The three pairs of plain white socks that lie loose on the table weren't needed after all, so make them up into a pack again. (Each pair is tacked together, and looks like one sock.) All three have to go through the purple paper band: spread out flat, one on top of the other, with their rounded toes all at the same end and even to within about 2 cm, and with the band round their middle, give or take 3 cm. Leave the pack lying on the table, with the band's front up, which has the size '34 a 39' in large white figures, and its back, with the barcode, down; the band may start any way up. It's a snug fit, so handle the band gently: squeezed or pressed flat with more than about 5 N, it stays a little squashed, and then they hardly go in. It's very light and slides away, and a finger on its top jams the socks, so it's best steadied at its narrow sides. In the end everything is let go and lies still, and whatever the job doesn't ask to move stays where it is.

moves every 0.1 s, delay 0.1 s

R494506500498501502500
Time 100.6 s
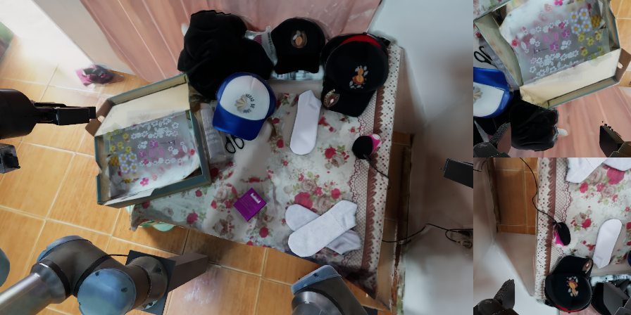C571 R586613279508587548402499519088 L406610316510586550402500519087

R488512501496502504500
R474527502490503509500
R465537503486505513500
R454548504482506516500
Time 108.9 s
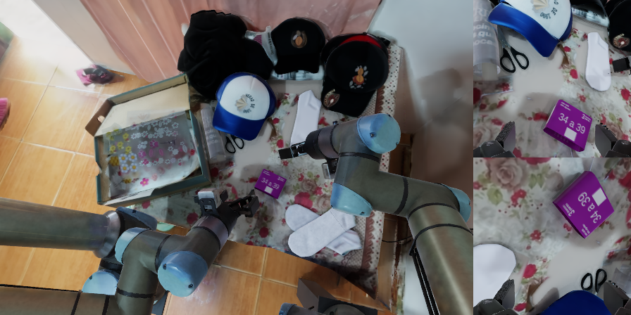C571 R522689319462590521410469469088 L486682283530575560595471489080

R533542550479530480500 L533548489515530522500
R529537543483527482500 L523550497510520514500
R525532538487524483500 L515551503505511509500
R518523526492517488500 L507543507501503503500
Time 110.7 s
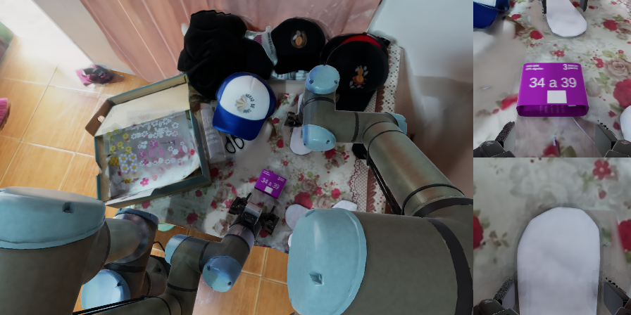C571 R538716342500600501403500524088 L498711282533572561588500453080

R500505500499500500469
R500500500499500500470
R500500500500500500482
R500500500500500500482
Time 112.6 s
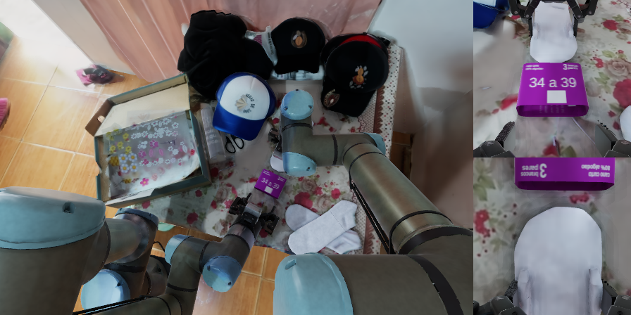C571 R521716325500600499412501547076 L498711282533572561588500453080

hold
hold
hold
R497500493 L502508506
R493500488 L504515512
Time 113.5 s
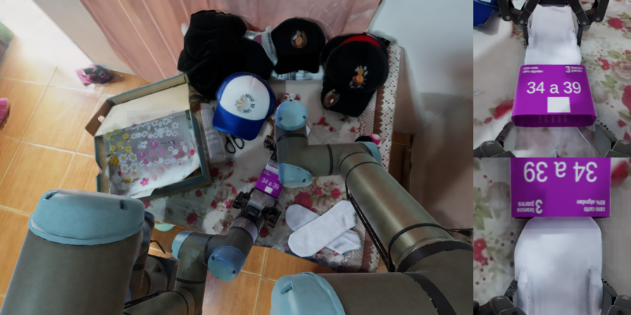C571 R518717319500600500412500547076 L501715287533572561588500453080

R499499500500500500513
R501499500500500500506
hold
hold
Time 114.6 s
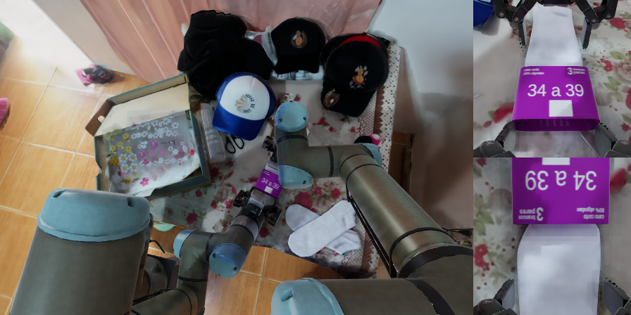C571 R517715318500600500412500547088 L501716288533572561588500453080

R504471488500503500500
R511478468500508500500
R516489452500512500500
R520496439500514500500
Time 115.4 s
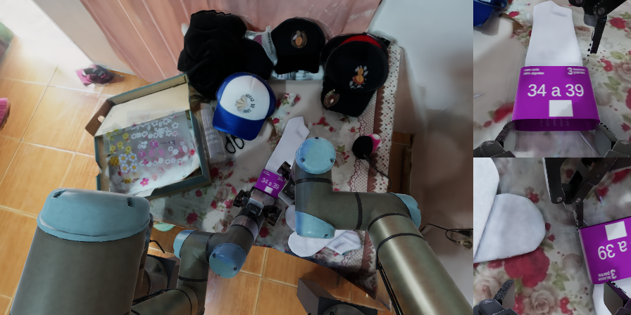C571 R527704287500600500427500568088 L501716288533572561588500453080

R521498433500515500500
R520502438500515500500
R518506443500513500500
R513508459500510500500
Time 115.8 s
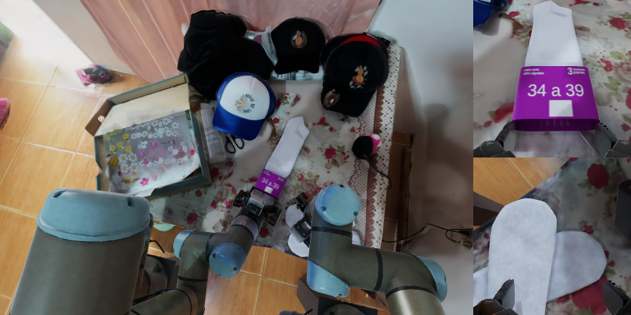C571 R534704263500600500441500581088 L501716288533572561588500453080

R509506471500507500500
R505503487500503500500
R502502494
hold
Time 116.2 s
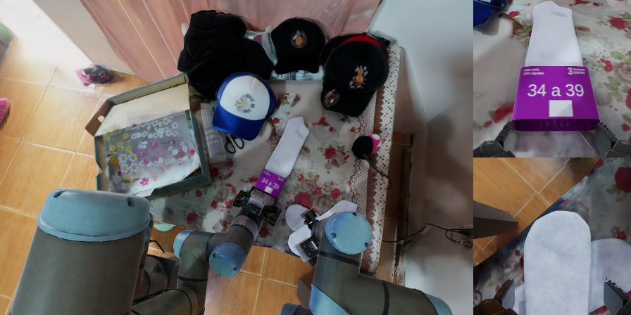C571 R537706254500600500448500585088 L501716288533572561588500453080

hold
hold
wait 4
R500507500
R500513500
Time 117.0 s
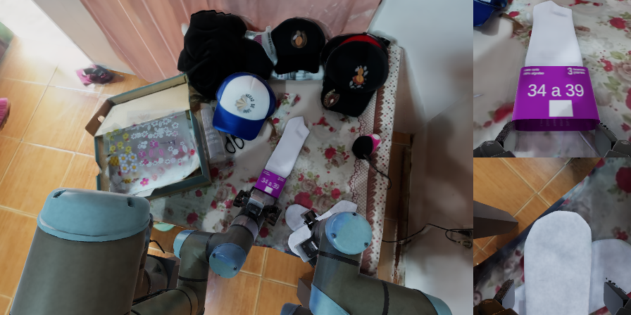C571 R537706254500600500448500585088 L501716288533572561588500453080

R500521500
R500523501
R500522500
R500518500
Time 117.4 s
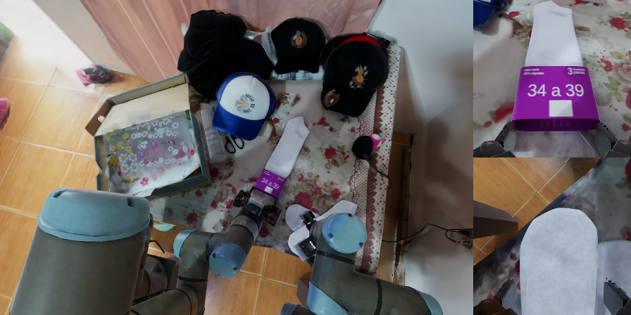C571 R537713254500600500448500585088 L501716288533572561588500453080

R500509500499500500469
R500503500499500500469
R500499500500500499470
R500499501501500500482
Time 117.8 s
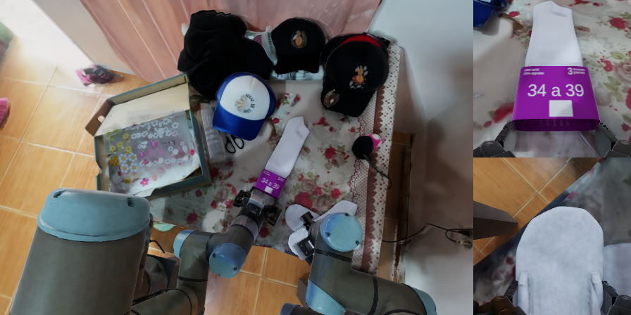C571 R537717254500600499448501585076 L501716288533572561588500453080

R500499501500500500482
R500499501500500500482
hold
hold
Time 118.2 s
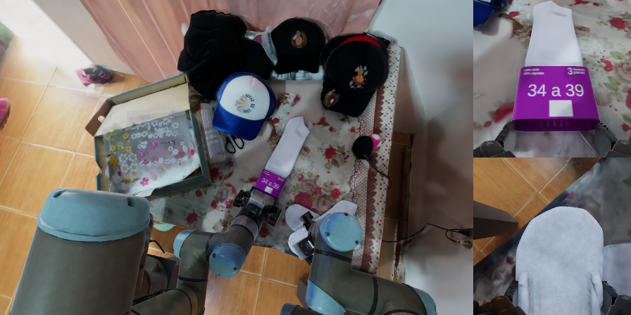C571 R537716254500600499448501585076 L501716288533572561588500453080

hold
hold
hold
hold
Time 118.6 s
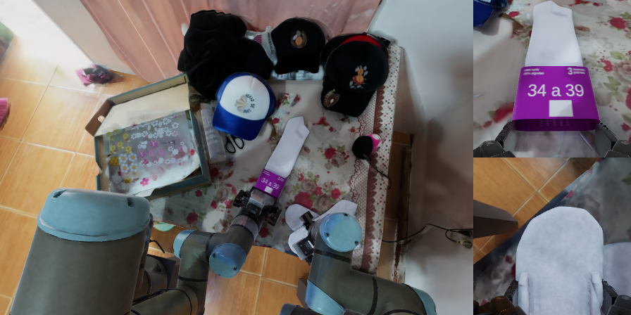C571 R537716254500600500448500585076 L501716288533572561588500453080

hold
hold
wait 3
R500491500
R500481500
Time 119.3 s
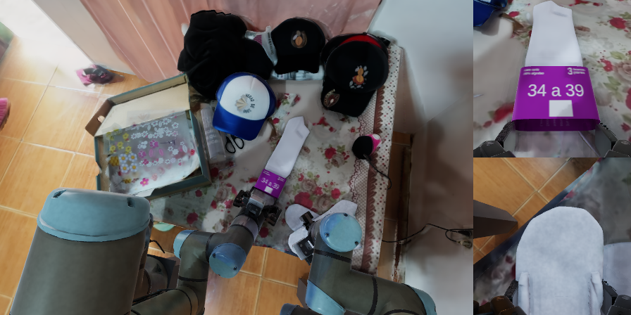C571 R537716254500600499448501585076 L501716288533572561588500453080

R500459507
R500445512
R499437528501499500490
R499440538500498500490
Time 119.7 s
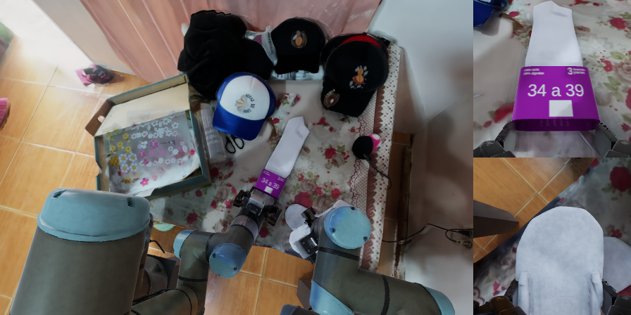C571 R537701256500600499448501585076 L501716288533572561588500453080

R498459557500494500490
R498475566500491500490
R498492574500488500490
R498496575500488500490
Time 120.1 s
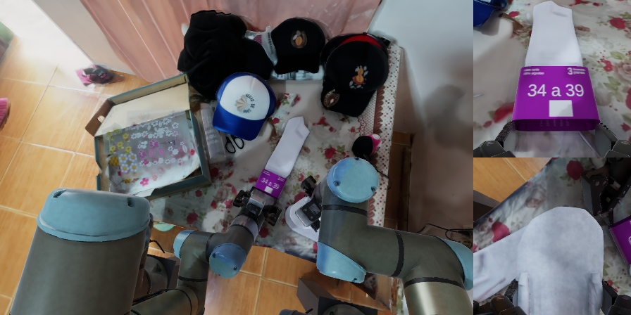C571 R537687277500600499441501581076 L501716288533572561588500453080

R497500576500487500490
R497500576500487500490
R497501576500487500490
R497502576500487500490
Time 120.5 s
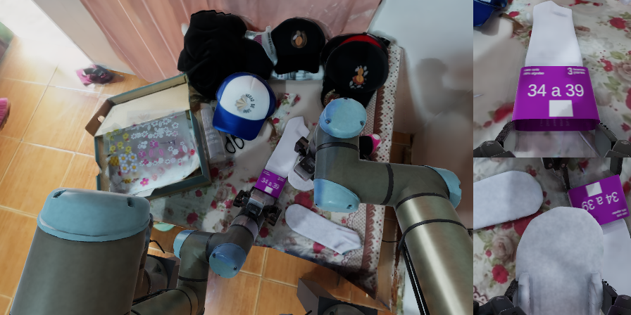C571 R536687304500600499429501570076 L501716288533572561588500453080

R497505575500487500490
R497507575500487500490
R498513571500488500490
R498516569500488500490
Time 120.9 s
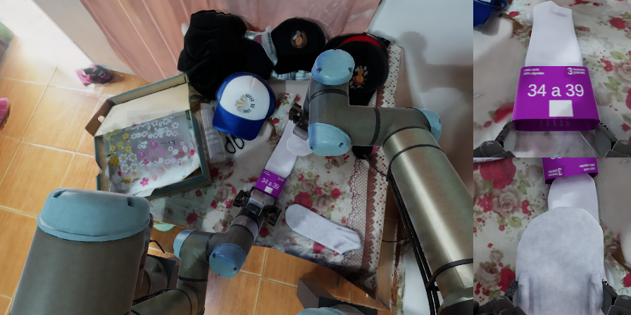C571 R536689332500600499418501557076 L501716288533572561588500453080

R497518551500491500490
R496517536500493500490
R491516505500496500490
R488515487
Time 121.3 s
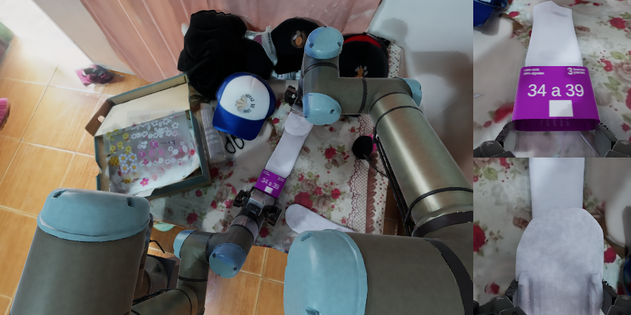C571 R535695349500600499412501548076 L501716288533572561588500453080

R483513468
R481510464
R479511462
R480513462
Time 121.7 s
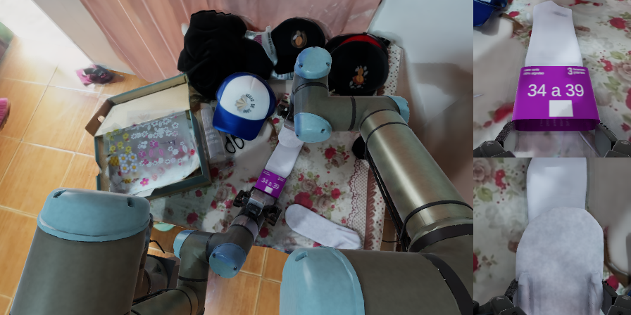C571 R528700339500600499412501547076 L501716288533572561588500453080

R483522467
R485529471501500500490
R489530481502500499490
R492527486502500499490
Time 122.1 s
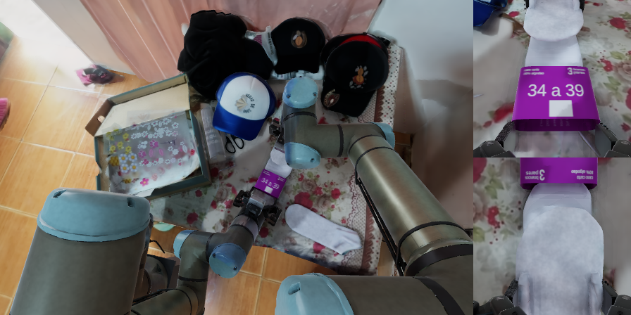C571 R522708327500600500412500547076 L501716288533572561588500453080

R497516494
R499507497
hold
hold
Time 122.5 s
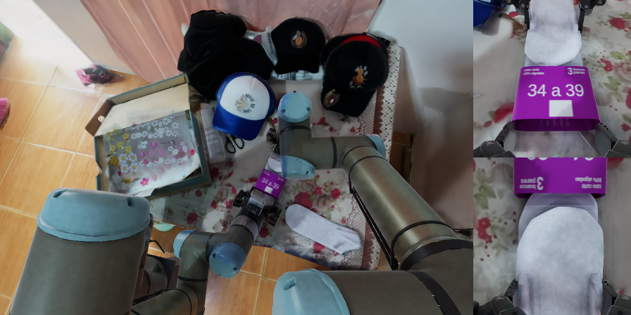C571 R521713324501600502412500547076 L501716288533572561588500453080

R497502495
R493503489
R491502484
R491499484
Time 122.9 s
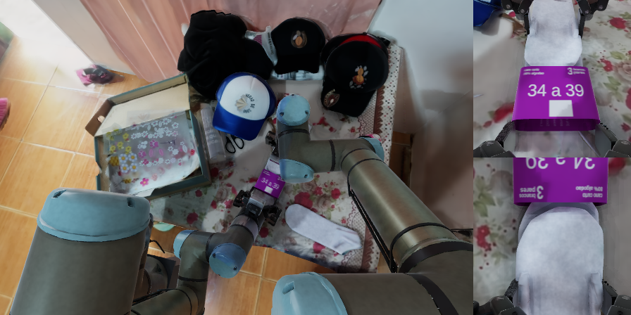C571 R519714322501600501412500547076 L501716288533572561588500453080

R494499490501500500514
R497499496501500500513
R500499500501500500513
R500499500500500500506
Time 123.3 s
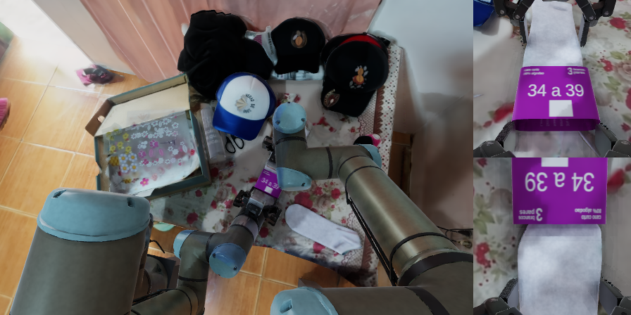C571 R517714318501600502412500547085 L501716288533572561588500453080

hold
hold
hold
hold
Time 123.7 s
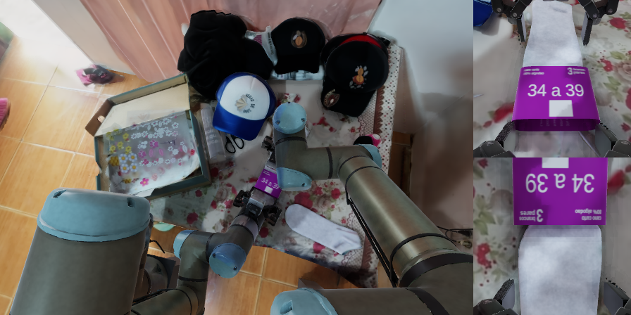C571 R517714318501600502412500547088 L501716288533572561588500453080

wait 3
R500491500
R500482500
R503477492500507500500
R505480484500513500500
R511487467500526500500
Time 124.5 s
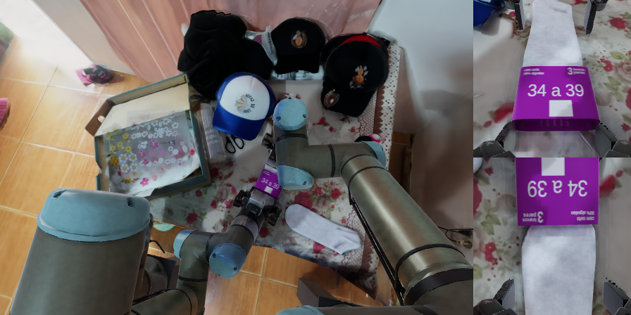C571 R518708317501600502414500551088 L501716288533572561588500453080

R515493456500534501500
R519496445500543501500
R519495442500546501500
R520495439500548501500
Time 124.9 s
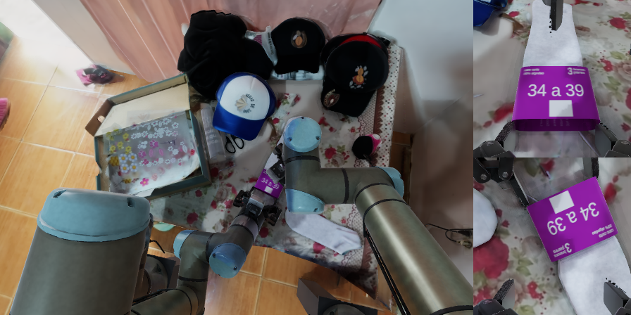C571 R523705301501600501444500583088 L501716288533572561588500453080

R520495439500548501500
R520499440500547501500
R519501441499547501500
R517507449499541501500
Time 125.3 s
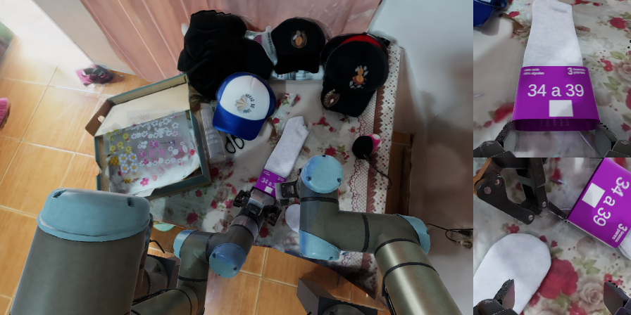C571 R530704278501600501502499600088 L501716288533572561588500453080

R514511456500536501500
R510512469500525500500
R507509478500518500500
R503505490499508500500
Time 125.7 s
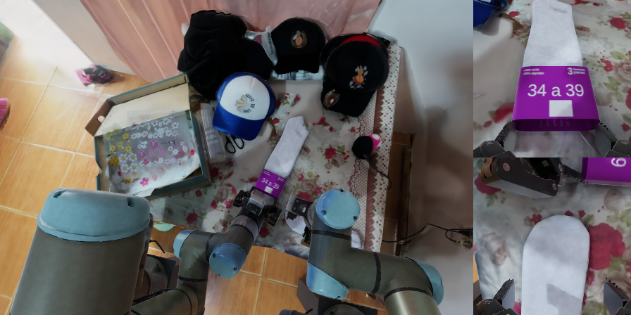C571 R535707264500600500543500590088 L501716288533572561588500453080

R501502495500504500500
hold
hold
hold
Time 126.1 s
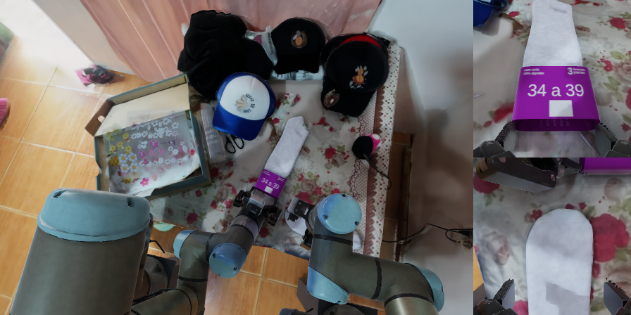C571 R535708262500600500548500588088 L501716288533572561588500453080

hold
R500507500
R501513501
R501521501
R501523500
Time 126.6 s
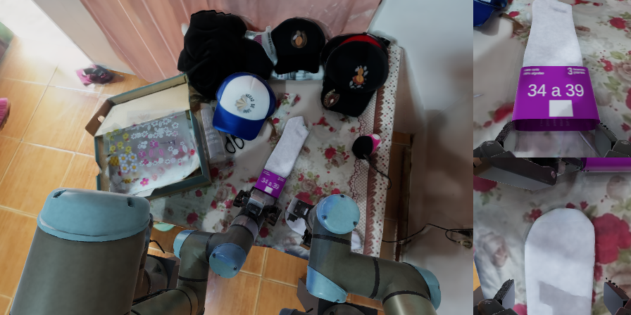C571 R535711262500600500548500588088 L501716288533572561588500453080

R500522500
R500518500
R500510500499500500469
R500503499499500500469
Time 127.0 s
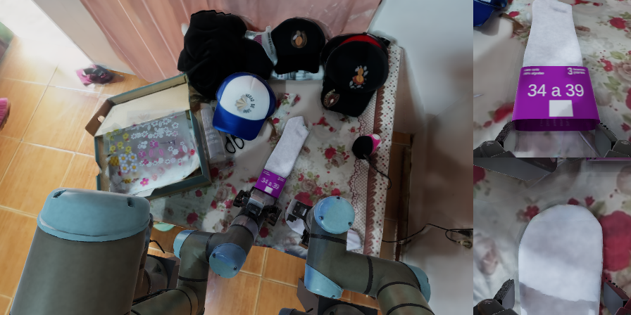C571 R535718262500600500548500588088 L501716288533572561588500453080

R500499500500500500470
R500499500500500500482
R500500501500500500482
R500500500500500500482
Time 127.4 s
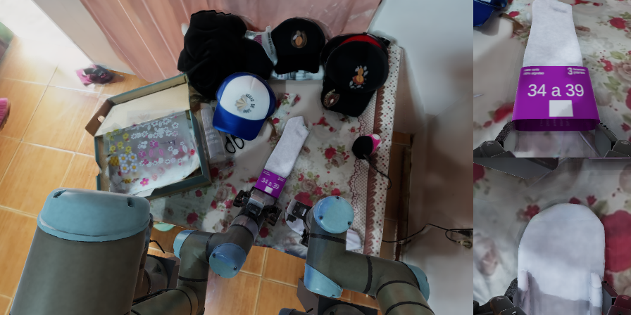C571 R535718262500600500548500588076 L501716288533572561588500453080

hold
hold
hold
hold
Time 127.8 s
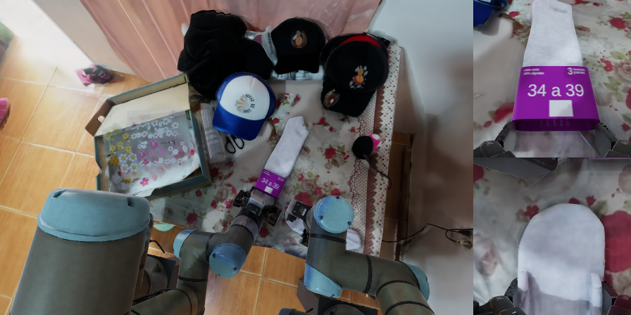C571 R535718262500600500548500588076 L501716288533572561588500453080

R502491498
R504481497
R508459499
R510445501
R508435515
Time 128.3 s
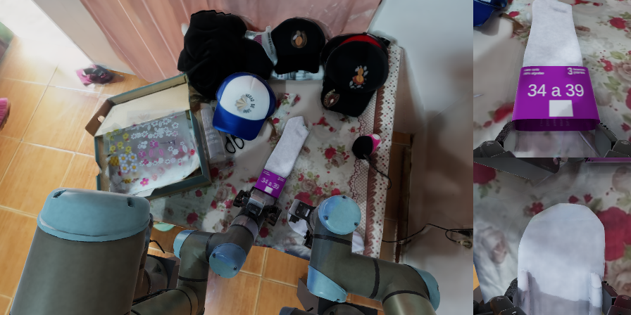C571 R537709261500600499548501588076 L501716288533572561588500453080

R504436527500499500490
R500450545500490500490
R498464554500481500490
R496485565500470500490
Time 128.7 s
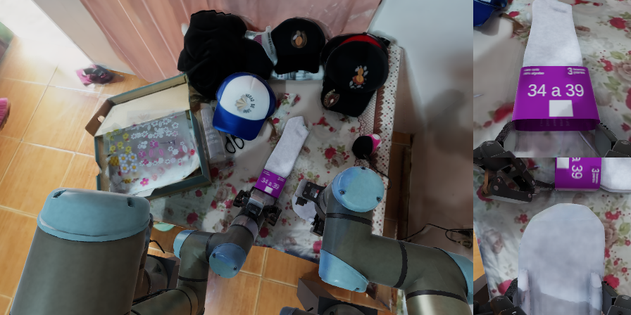C571 R539688272500600500542500591076 L501716288533572561588500453080

R495493571500464500490
R494500574500459500490
R494500575500459500490
R495500575500459500490
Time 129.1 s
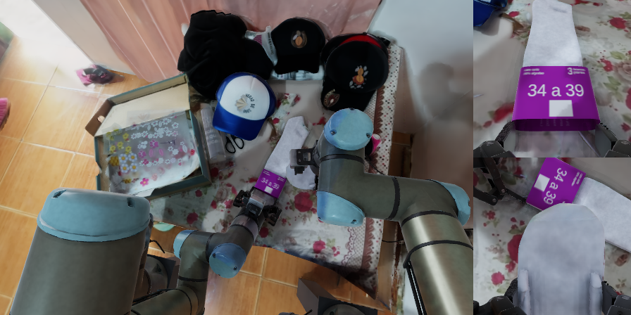C571 R537685298500600500497501600076 L501716288533572561588500453080

R495500575500460500490
R495505574500459500490
R495510573500459500490
R497517569500461500490
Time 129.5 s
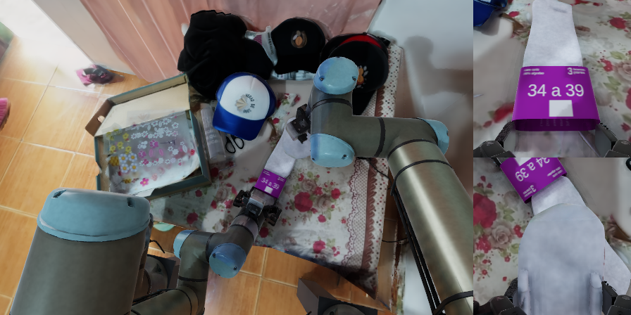C571 R536686325500600500447500585076 L501716288533572561588500453080

R498521564500463500490
R498522550500470500490
R498520538500476500490
R494518512500487500490
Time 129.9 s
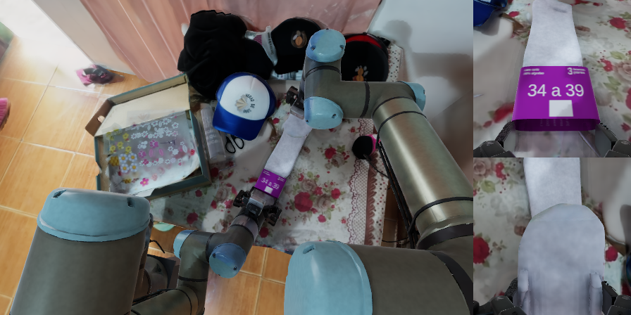C571 R535693347500600500416500554076 L501716288533572561588500453080

R491517494500494500490
R485515473
R482511467
R479510462
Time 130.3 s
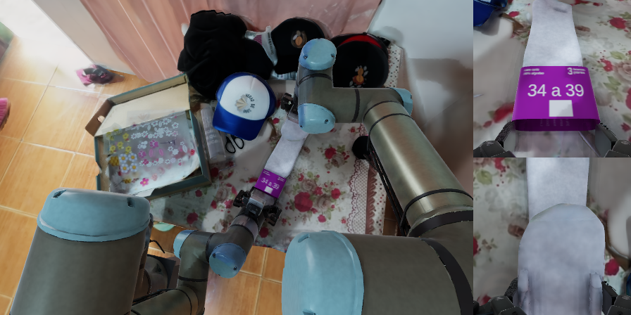C571 R532700344500600500412500547076 L501716288533572561588500453080

R479510462
R481518465
R483525468502500500490
R488525477504500498490
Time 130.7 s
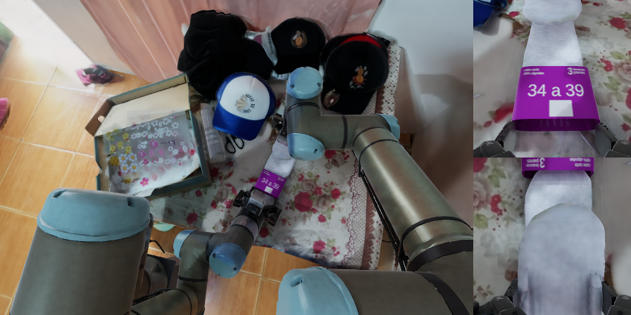C571 R524705330500600500412500547076 L501716288533572561588500453080

R491520484507500497490
R496510493505500497490
R498504497
hold
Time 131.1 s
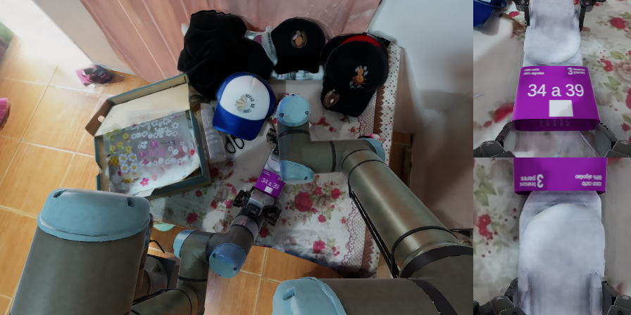C571 R521712325503600506412500547076 L501716288533572561588500453080

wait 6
R498502498
R497504496
R498504496
R499503497
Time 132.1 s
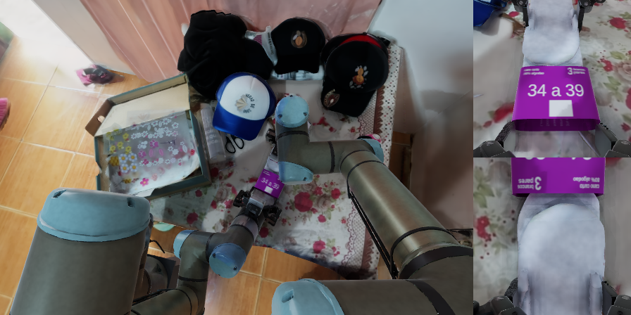C571 R520712324504600506412500547076 L501716288533572561588500453080

R498502494
R495502489
R494502486
R493501486
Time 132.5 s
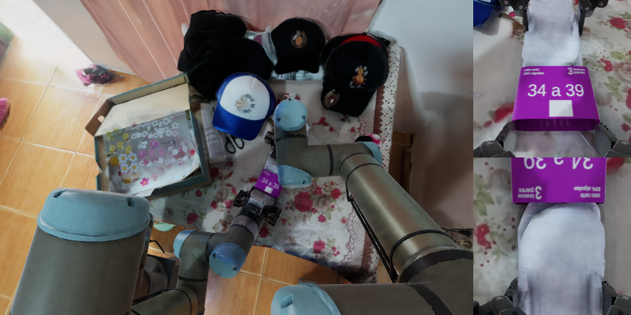C571 R519712322504600506412500547076 L501716288533572561588500453080

R496501491500499500514
R498500495500499500513
R500501499500500500513
R500501499500500500506
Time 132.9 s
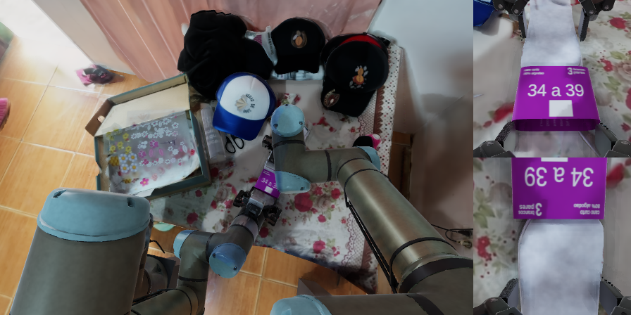C571 R518712320504600507412500547085 L501716288533572561588500453080

hold
R500501498
R500501499
hold
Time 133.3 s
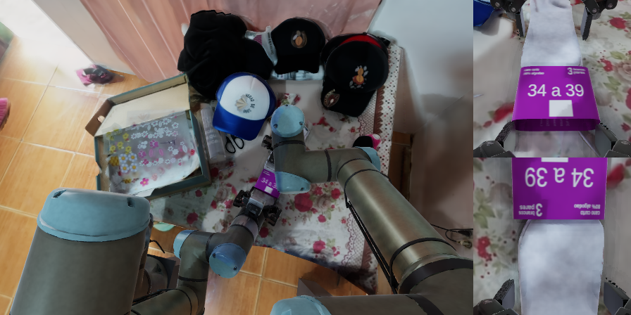C571 R518712319503600507411500547088 L501716288533572561588500453080

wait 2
R504496507
R508492515
R519492536
R527495551
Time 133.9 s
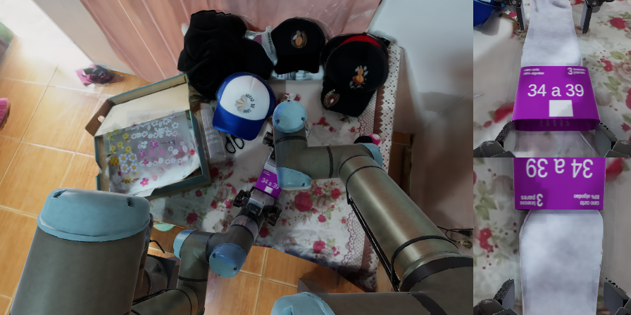C571 R520711323504600507411500546088 L501716288533572561588500453080

R529499554
R525500547
R515511528
R508519515
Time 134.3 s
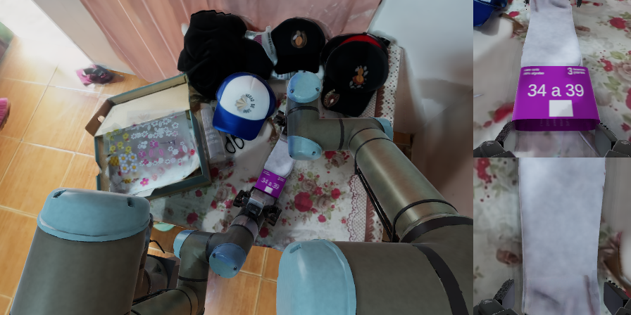C571 R529710340504600507411500547088 L501716288533572561588500453080

R502525503
R501523501
R501514500499500500469
R501505500499500500469
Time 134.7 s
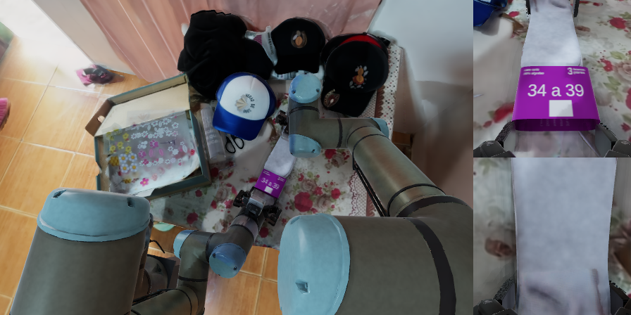C571 R530718343504600507411500547088 L501716288533572561588500453080

R501500500500500500470
R501500500500500500479
R501500500500501500479
R501500500500501500479
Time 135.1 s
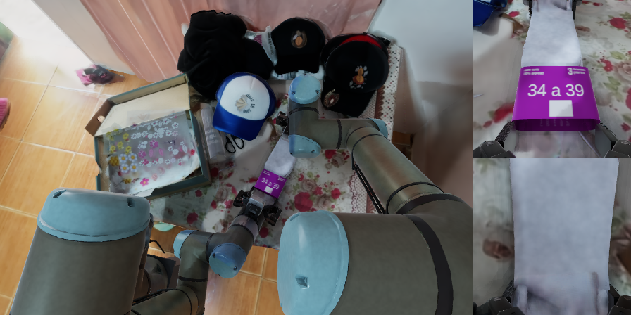C571 R530719343504600506411500547078 L501716288533572561588500453080

hold
hold
hold
hold
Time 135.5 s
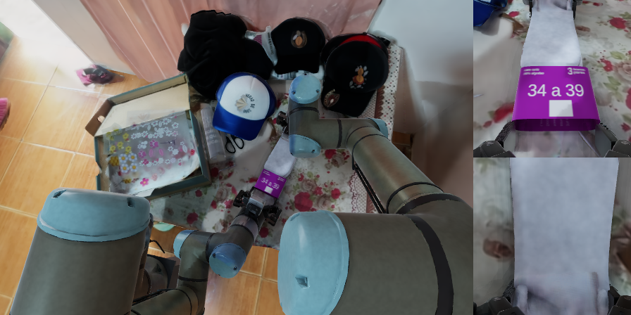C571 R530719343504600506412500547078 L501716288533572561588500453080

R497499494
R494497489
R488497478
R484497472
R481498465
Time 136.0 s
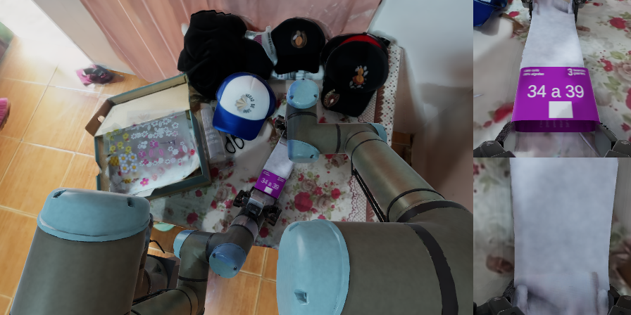C571 R528718337504600506412500547078 L501716288533572561588500453080

R480498464
R480499463
R479499463
R480499463
